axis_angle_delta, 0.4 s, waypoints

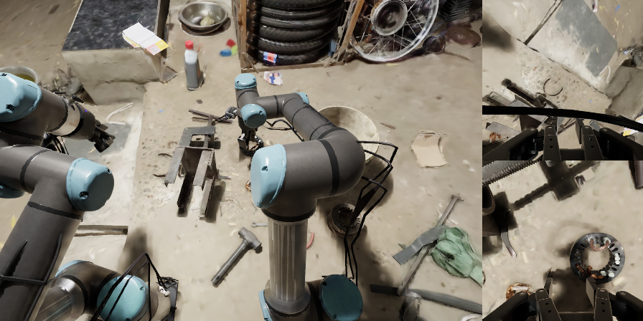R 601 -63 97, -10 -8 -99, 88 -47 -5, 54. L 377 342 437, 49 -1 -87, 70 60 39, 30. Camera -88 -15 989, 56 -1 -83, -1 -100 1

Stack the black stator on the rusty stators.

right position: 1.9 1.5 -4.7; rotation: -0.90 -0.15 -0.40 4.8; gripper: 5.4
left position: 0.0 0.0 0.0; gripper: 2.9
